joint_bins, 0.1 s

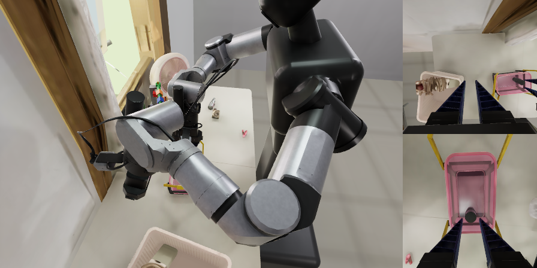R joints -71 -26 65 -88 -68 79 -111, 341 38 90, -3 25 -97, 100 8 -1, 41. L joints -46 77 -24 -107 75 89 52, 426 325 252, 32 0 -95, -1 -100 0, 26. Camera 215 637 828, 8 -70 -71, -99 -12 1

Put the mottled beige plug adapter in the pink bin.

126 122 124 118 124 133 132 102 128 128 128 128 128 128 128 67
